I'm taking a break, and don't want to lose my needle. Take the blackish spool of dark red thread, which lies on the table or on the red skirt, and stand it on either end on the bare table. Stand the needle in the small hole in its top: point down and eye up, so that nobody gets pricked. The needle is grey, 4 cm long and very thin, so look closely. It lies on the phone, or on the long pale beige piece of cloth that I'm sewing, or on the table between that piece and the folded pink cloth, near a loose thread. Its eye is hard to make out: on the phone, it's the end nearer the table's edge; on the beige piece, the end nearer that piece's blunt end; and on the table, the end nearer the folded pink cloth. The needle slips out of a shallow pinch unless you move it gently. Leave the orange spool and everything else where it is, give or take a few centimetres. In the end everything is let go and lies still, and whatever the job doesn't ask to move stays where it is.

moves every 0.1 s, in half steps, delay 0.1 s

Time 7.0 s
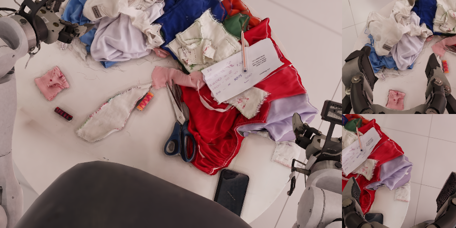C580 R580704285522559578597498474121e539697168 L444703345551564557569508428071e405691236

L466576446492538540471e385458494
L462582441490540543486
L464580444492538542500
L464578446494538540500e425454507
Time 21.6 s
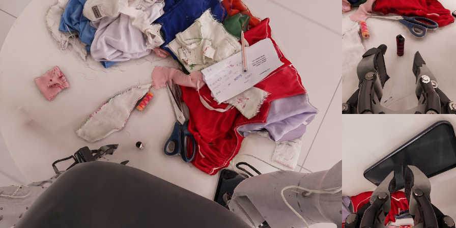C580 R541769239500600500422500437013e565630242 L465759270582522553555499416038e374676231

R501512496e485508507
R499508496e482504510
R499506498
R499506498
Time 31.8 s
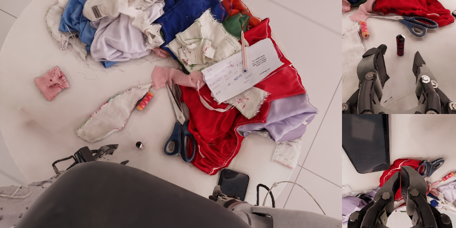C580 R526756242479594527405474519001e590636219 L465759270582522553555499416038e374676231

R485498505502518512500
R489500504501520510500
R487498506502520512500
R487500504500518513500
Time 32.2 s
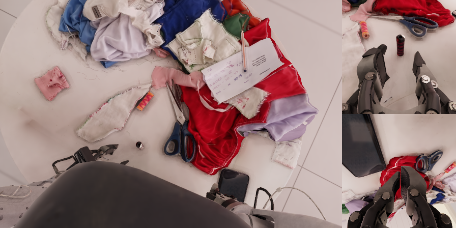C580 R523755243475592532411466530001e591639215 L465759270582522553555499416038e374676231

R487500506500518513500
R488500508502520512500
R488500508502520512500
R487500506500518513500
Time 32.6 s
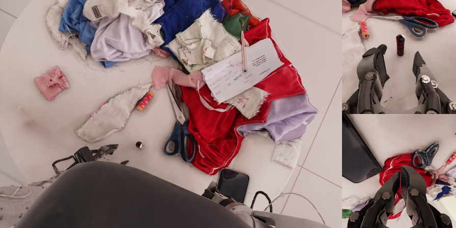C580 R520755245471589536419457541001e593642212 L465759270582522553555499416038e374676231

R489500506500518513500
R489500506500518513500
R489502506500518513500
R490500507500518513500
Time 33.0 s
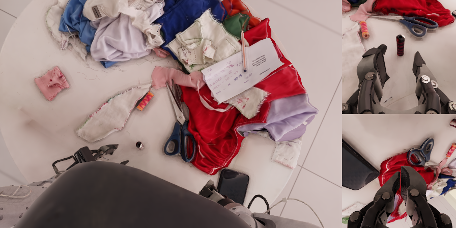C580 R517754247468586540430450550001e593645209 L465759270582522553555499416038e374676231

R489500506500518513500
R489500506500516513500
R489502506498516513500
R490502507498518513500
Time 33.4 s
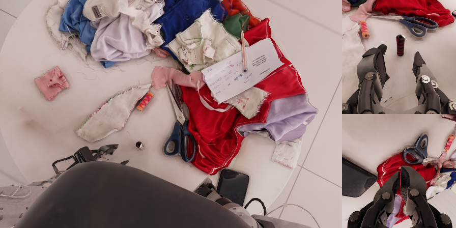C580 R514754249465582544441444558001e594648206 L465759270582522553555499416038e374676231

R487500506498518515500
R489500506498516515500
R489502506498516513500
R489502506498516513500
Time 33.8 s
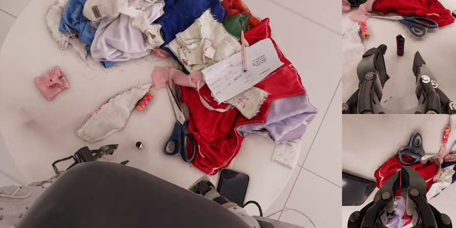C580 R512753251461579548455438565001e593651204 L465759270582522553555499416038e374676231

R487500506498516515500
R489502506498516515500
R489502506498514515500
R489502504497514516500
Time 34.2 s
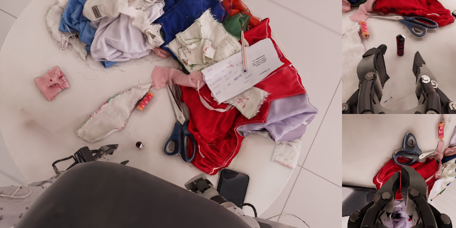C580 R509752253458575552469435569001e593654202 L465759270582522553555499416038e374676231

R489500506497516516500e498520482
R489500506497516516500e496520480
R489502504497514516500
R487502506497514516500
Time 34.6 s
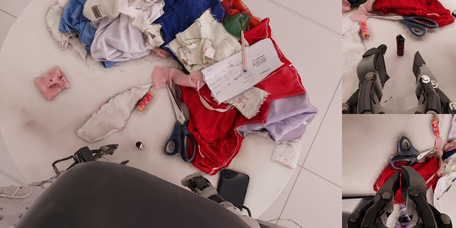C580 R506752254456570555484433573001e593657200 L465759270582522553555499416038e374676231

R492502502499508509500
R497504499
R499502498
hold
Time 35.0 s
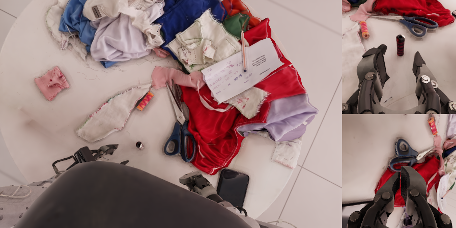C580 R505752255455568557491433574001e592658199 L465759270582522553555499416038e374676231

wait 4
R494500502498506507500
R489500506496512514500
R486500509497514516500
R486498509497512516500
R486498509497512518500
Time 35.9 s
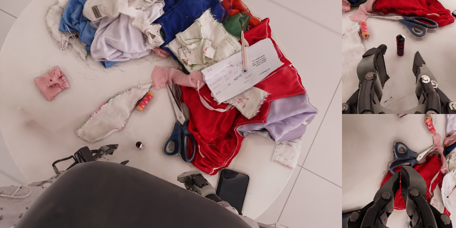C580 R503752256453565559503434575001e591660198 L465759270582522553555499416038e374676231

R487498511499514517500
R486500509497512518500
R485498507497510518500
R488498510497512516500
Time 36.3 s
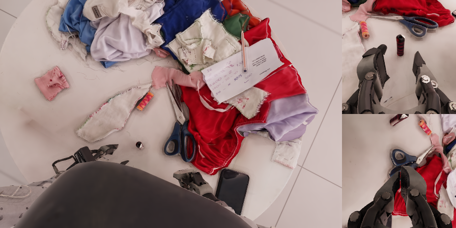C580 R500751258450560562518437575001e590663196 L465759270582522553555499416038e374676231

R486498509495512518500
R484498509497512518500
R488500508497512518500
R485498507495510518500
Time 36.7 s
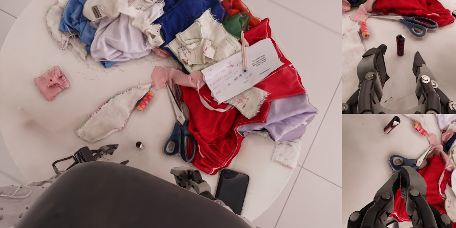C580 R498750260448555565533442575001e588666195 L465759270582522553555499416038e374676231

R488498510495510518500
R487498511497510518500
R487500511497510518500
R486498509495510518500
